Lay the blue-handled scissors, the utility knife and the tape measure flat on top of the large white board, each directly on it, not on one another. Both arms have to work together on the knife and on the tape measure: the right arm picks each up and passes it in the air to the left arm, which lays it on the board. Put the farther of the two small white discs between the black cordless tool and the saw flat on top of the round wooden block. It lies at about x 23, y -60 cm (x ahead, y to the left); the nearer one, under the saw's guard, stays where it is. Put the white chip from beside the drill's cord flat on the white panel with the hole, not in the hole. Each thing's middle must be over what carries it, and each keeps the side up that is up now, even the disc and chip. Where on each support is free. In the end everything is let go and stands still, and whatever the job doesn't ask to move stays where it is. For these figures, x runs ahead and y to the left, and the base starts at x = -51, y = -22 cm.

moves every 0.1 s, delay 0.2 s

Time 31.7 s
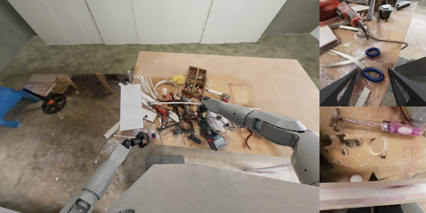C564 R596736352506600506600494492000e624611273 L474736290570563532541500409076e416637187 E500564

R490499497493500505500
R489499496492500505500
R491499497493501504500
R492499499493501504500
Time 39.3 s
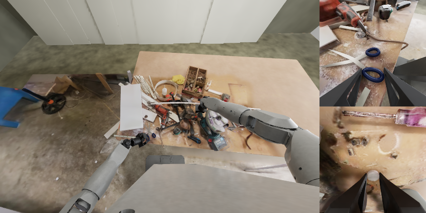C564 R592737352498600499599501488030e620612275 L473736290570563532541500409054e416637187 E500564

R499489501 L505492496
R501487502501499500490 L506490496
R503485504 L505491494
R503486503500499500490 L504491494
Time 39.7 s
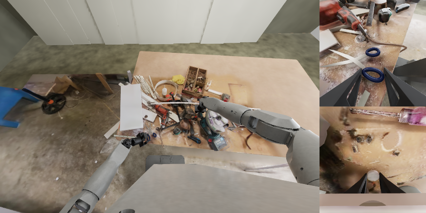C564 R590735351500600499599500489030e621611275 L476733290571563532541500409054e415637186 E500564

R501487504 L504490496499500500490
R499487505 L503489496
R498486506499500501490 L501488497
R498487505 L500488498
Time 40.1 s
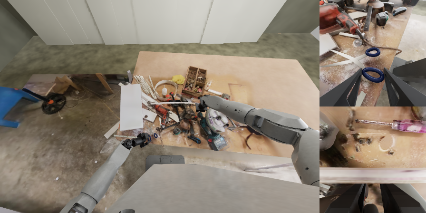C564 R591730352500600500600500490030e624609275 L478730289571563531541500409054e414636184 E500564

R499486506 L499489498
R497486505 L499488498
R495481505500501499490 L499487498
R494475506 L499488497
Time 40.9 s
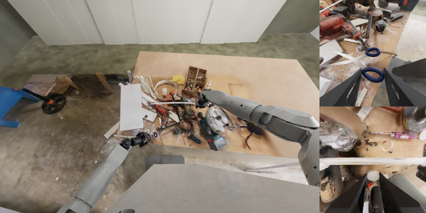C564 R587717356500600499599500490030e628604276 L478721289570564532541501409054e411633181 E500564

R502490501 L499495499
R501491502 L499497498
R500490501 L499497498
R500490501e506491502 L500496498
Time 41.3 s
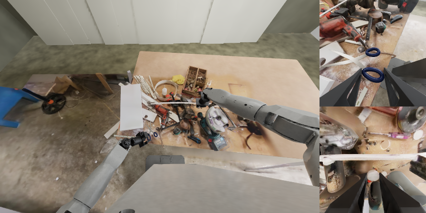C564 R587713355500600500599500490030e631602275 L478719289570564532541501409054e410632180 E500564

R501491501e506491502 L499496498
R502489504 L500496498
R502490502 L500496498
R502493500 L500497498
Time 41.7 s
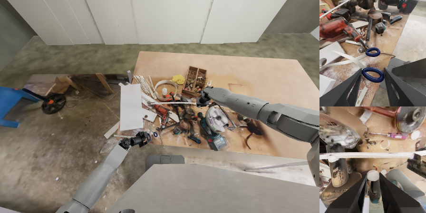C564 R587710355500600499599500490030e633599275 L478718289570564532541501409054e410632180 E500564

R501496501 L500498499
R501498502
R500498501
L499499498
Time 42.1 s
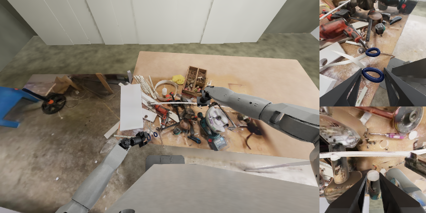C564 R587708355500600500599500490030e634598275 L478717289570564532541501409054e409632180 E500564

hold
hold
hold
hold
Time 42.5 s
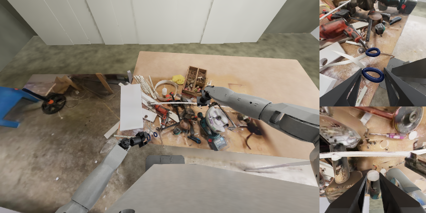C564 R587708355500600500599500490030e634598275 L478716288570564531541500409054e409631179 E500564

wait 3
R496492496501498500490 L497494505
R491483492502496501490 L494487511
R480476480504492502490 L484485529501499501490
R474474470506489501490 L476488542
R466475457506486502490 L469491559502498502490
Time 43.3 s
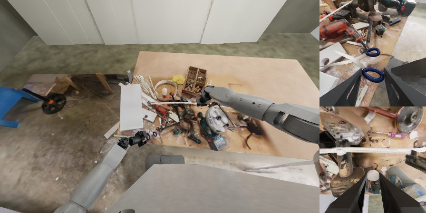C564 R583702352499600503600501495030e638596273 L476713291571564530541498409054e408631183 E500564

R462477451507485502490 L464493568502498503490
R461484448507485502490 L464496569502498502490
R460489446506485502490 L466497567
R476496466503491501490 L478498545502498501490
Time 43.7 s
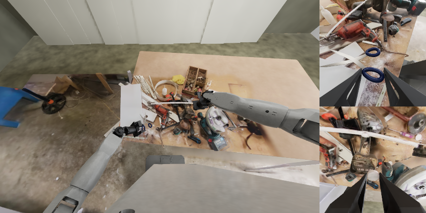C564 R570691339495599513599503513030e645592267 L464712309569565532542500409054e406633194 E500564

R481503474503491501490 L480497543
R491506487503495500490 L490499527
R484507480504492502490 L483502537500499501490
R487506483502494502490 L488497531
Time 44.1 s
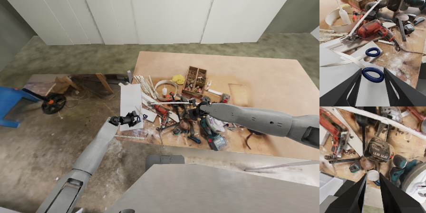C564 R560691325493598519596502528030e648593263 L453712328567566533544500410054e406635209 E500564

R488518481502493501490 L481497542
R494516490501495501490e497514491 L487496532
R493522489502494500490e495519489 L480499541501498501490
R492518488501496501490 L487497533
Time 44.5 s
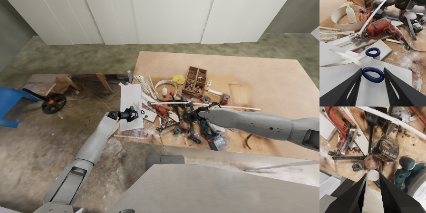C564 R556693320489597522593503535030e648594261 L447712338567567534544501410054e408635218 E500564

R493534488501493501490 L483498540
R496526495501495501490 L489496531
R501536499503494500490e490519493 L484499538501499501490
R497524496502495501490e493517490 L489496532
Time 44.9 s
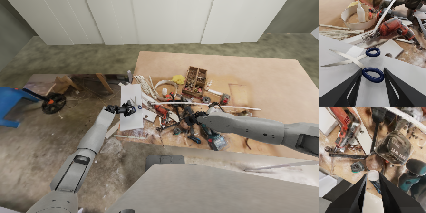C564 R555702318486596524590502543030e646599258 L440712350566567535546501411053e409634230 E500564

R500532494501496500490 L485498538
R497538492501494501490 L484496540502500501490
R497526497501495501490 L488498532
R498518498501497500490 L493498525
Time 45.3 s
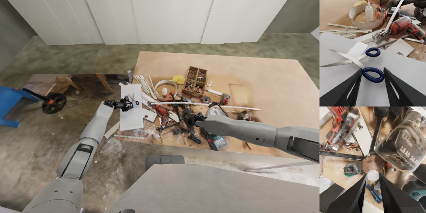C564 R555712318483595527587501549030e644604256 L433712362565567536547501412053e412632243 E500564

R496517497e493514492 L495503521
R498518500e491516491 L497513512
R498521494 L501513508
R496516488 L504506505
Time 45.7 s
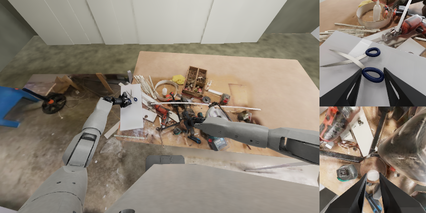C564 R555719320482594530585500552030e641608256 L428713370564567537548503412053e416629254 E500564

R497507493 L504502503
R498501498 L502500502
L502500502
R498500500 L501499502
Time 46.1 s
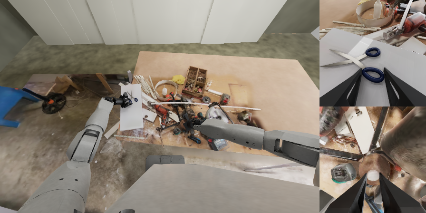C564 R555725317483595527585501552030e639611254 L429716371565567537548502412053e418628258 E500564

R498500500 L501499502
hold
hold
hold
hold
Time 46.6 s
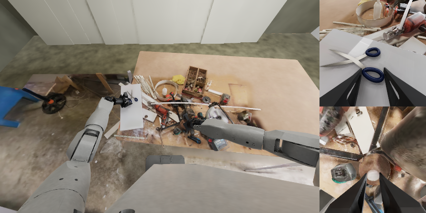C564 R555725317483595527585501552030e639611254 L429716372565567537547503412053e418628259 E500564

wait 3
R499500500500500500530 L500501500500499500516
R499501500500500500530 L500501499500499500516
R500495499500500500523 L500502498500499500514
R501489497500500500505
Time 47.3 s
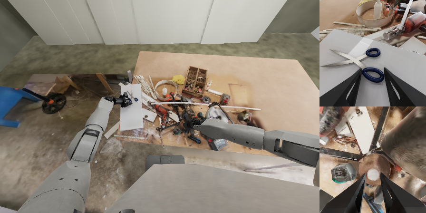C564 R555725317482595527585501552046e640611254 L429715372564567537547503412061e418628259 E500564

R504485494500499500500 L498493495
R510486492501499500500 L497483493
R517491487502495501500e518489485 L503480486499504499500
R520495483503491502500 L506483480499507498500
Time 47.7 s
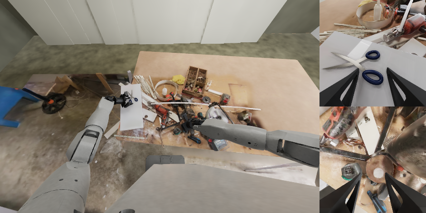C564 R552720315479594527584503554059e641609253 L431713372564567537547504412068e417629257 E500564

R523500473503490502500 L522490471499511497500
R527504466503489502500 L536496463499514496500
R527504464503487503500 L547498457499517494500
R529503466504487503500e522483471 L553499454498519494500
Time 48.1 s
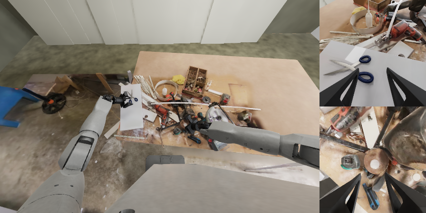C564 R558717310472591530576502565059e649604248 L435705365570565529537503407068e413630249 E500564

R528502471504488503500e519486471 L552498455499519494500
R525505469503488503500 L552496457500518494500
R520508470502488503500 L552495457499518493500
R517506479503489503500 L553495456499519494500
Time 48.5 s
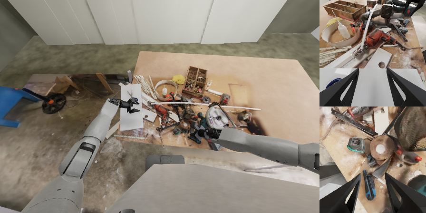C564 R567717298461587529562501578059e656598239 L456704348580560508511500401068e413633242 E500564

R515506484502493502500e506497484 L552495458499518494500
R515507487501497500500e504500483 L551495459499517494500
R510513486501497501500 L543496464499515494500
R507520482499495501500 L537496469499513495500
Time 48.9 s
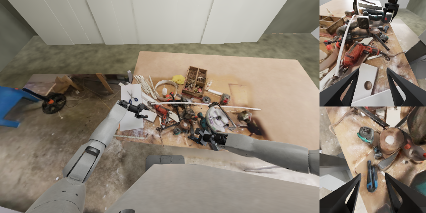C564 R572718291454584527551500586059e660594234 L476702332583553486484499401068e416636238 E500564

R506521490499496500500 L528496478500509496500
R502518499 L521497483500507497500
R498513502 L512499488499504498500e495498502
R497511500e494511495 L507500492499503499500e492496503
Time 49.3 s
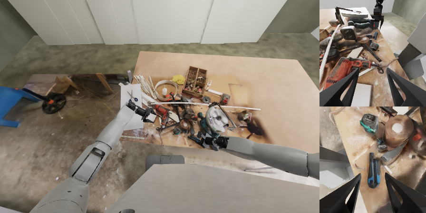C564 R576725286452585524546501589059e659596231 L490700321583548472467501405068e420638237 E500564

R499506499e497507494 L499500498
R502506494 L495497505
R502506490 L496498504
R502503496 L498500501
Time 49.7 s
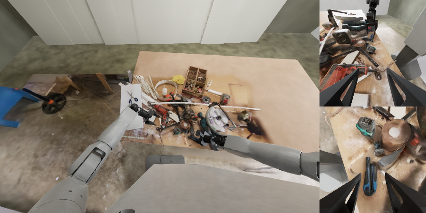C564 R574727289451583526546500589059e657599231 L494701317582547467463500407068e419638237 E500564

R503502499
R503502498
R502501498
R500501499
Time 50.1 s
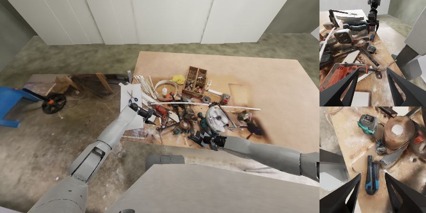C564 R574727288451583525546500589059e657599231 L493701318582547468463500407068e419637238 E500564

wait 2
R502501498499499498500
R503501498498499496500
R503500498497499493500
R503499499497499492500
R501498501497498493500
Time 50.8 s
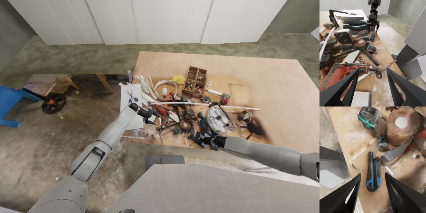C564 R576729286455587522546501589059e657599231 L493700318582547468463500407068e419637238 E500564

R502499501497498492500
R502505501498499495500
R498508501
R497509500500500500500
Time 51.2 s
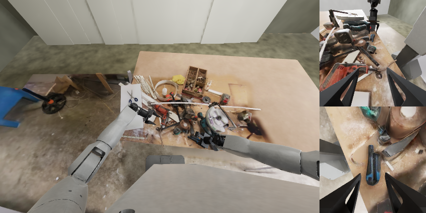C564 R578729285465592517544500590059e657599233 L493700318582547468463500407068e419637238 E500564

R500506500
R499505501
R499507501
R499509500
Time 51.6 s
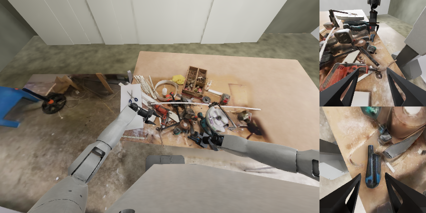C564 R578731285466592517544500590059e656601233 L493700318582547468463500407068e419637238 E500564

R498508500e495508496
R497506500e496507496
R498505497
R498502498
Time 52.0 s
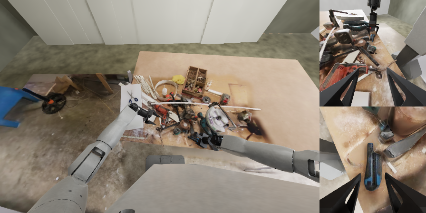C564 R578734285466593517544500590059e655602233 L493700318582547468463500407068e419637238 E500564

R499500501
R498499502
R499499502
R499500502
R499500502
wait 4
R499500500500500500468
R499501499500500500468
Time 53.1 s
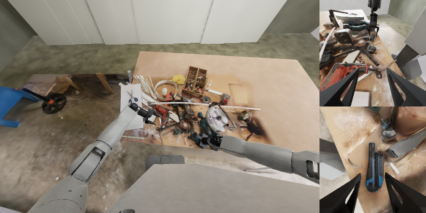C564 R578735284466593516544500590059e654603232 L493700318582547468463500407068e419637238 E500564

R499501499500500500481
R500500500500500500486
R497489501500500500486
R495479501500500500486
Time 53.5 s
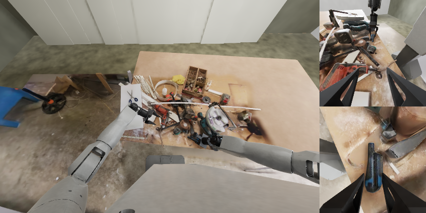C564 R578735285466593516544500590042e654603232 L493700318582547468463500407068e419637238 E500564

R493468500
R498462503501499500490
R497466507
R491472510
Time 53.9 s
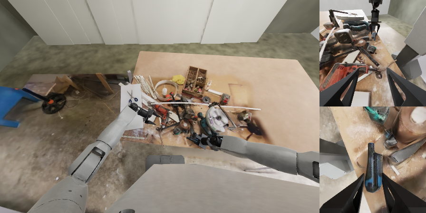C564 R574728283465592515542502591042e656601232 L493700318582547468463500407068e419637238 E500564

R472477515
R453479519500498501490
R437481525501497502490
R431483529501497502490
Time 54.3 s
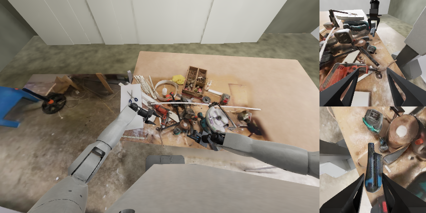C564 R570718286468594515542500591042e658598234 L493700318582547468463500407068e419637238 E500564

R430486528501497502490
R432488527
R433489527501498501490e462522541
R434489527e459518544
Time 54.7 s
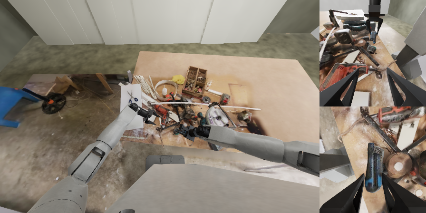C564 R545712296466593514539500592042e647608244 L493700318582547468463500407068e419637238 E500564

R439487529501498500490e460514542
R442487529502498501490
R453489522
R465493514
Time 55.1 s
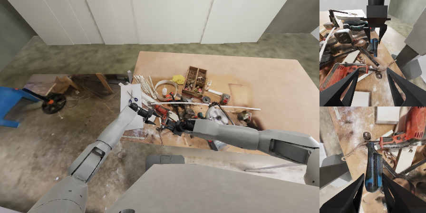C564 R520709306466593514537500593042e631615258 L493700318582547468463500407068e419637238 E500564

R480498506499499500490e485499518
R491500505e492494517
R498498507
R499495510
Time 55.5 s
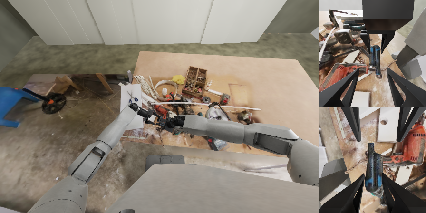C564 R509708307464593512535501594042e623618265 L493700318582547468463500407068e419637238 E500564

R500496505
hold
hold
hold
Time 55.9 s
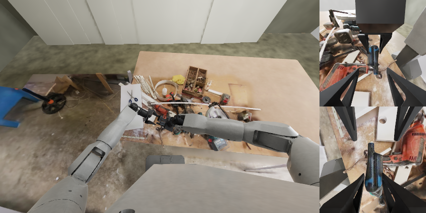C564 R510707310465593513536500593042e623617267 L493700318582547468463500407068e419637238 E500564

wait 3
L505505497500499500496
L510509494
L516511492
L519513489
L519512490
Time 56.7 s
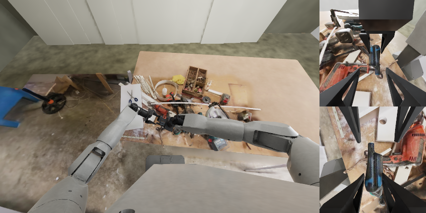C564 R509707310465593513535500594042e623617267 L494701318583547469465501406065e419638237 E500564

L514509492
L507505496e500500501
L503502498
hold
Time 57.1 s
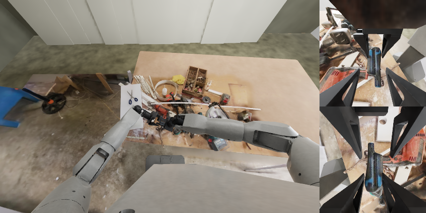C564 R509707310465593513535500594042e623617267 L500705315583547469465500406065e423639237 E500564

L499499502
L500499502
hold
hold
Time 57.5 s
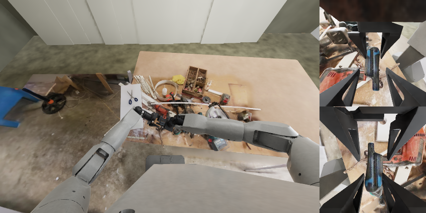C564 R509707310465593513535500594042e623617267 L501706314582547468464500407065e422639236 E500564

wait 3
L499500500500500500460
L498501500500500500460
L499501500500500500471
L499501500500500500485
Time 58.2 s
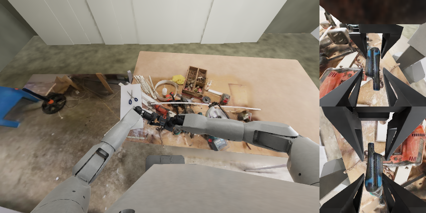C564 R509707310465593513535500593042e623617267 L501706314583547468464500407043e422639237 E500564

L499501500500500500485
L499501500500500500485
R500501500500500500540
R498500500500500500540
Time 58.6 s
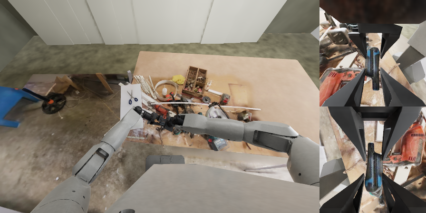C564 R509707310465593513536500593042e623617267 L501706314583547468464500407037e422639237 E500564

R501494499500500500535
R504488498500500500514
R508483496e512487504 L491497504
R515484497e516484504 L480496509
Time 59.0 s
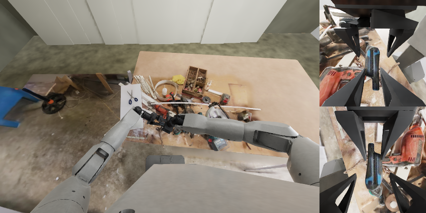C564 R508705309464592513535500594083e623616267 L500707314582547468464500407037e422639237 E500564

R518488501503503501500 L467497515500494500490
R517494499504505503500 L459498520501487501490
R521508491504508506500 L447503520500478502490
R524518485504511508500 L440509516499473502490
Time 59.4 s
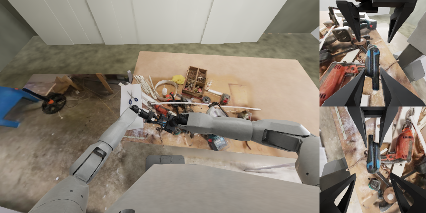C564 R512698310463591517538498593084e629612266 L493705319584547473469502405037e419638236 E500564

R529526483505513509500 L438513513498472501490
R531529482506514510500 L438512513498472501490
R531529483507514510500 L440510516499471501490
R532529485507514509500 L441509517499472501490
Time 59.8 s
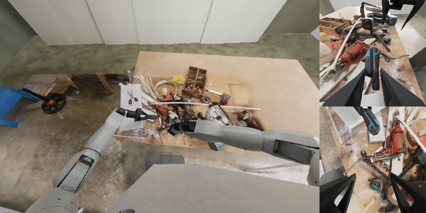C564 R519702307454583531552497586084e637613254 L469706329587548507506503400037e409635227 E500564

R531528486506514509500 L444509516499473501490
R529527486506513509500 L444509516499473501490
R526526486506512508500 L452508513499477500490
R523524487505511507500 L460508510499481500490
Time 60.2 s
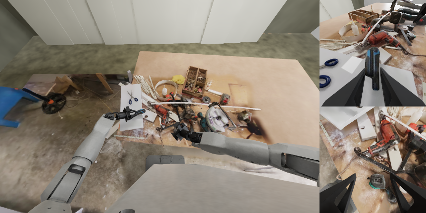C564 R530711303450571549568498573084e642615241 L444708339576549541545504411037e405634219 E500564

R517521490503507505500 L473510506499486500490
R511520493502505503500 L484511504499490500490
R506516498501502502500 L494515501499495499490
R502512499 L499517499
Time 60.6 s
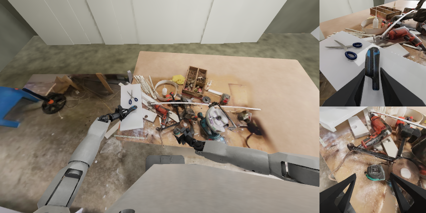C564 R538720299451563560577500563084e642617233 L428710344563550559566505425037e405634215 E500564

R499506499 L500511499
R498502499 L500503501
R499502499 L501502500
L502502499
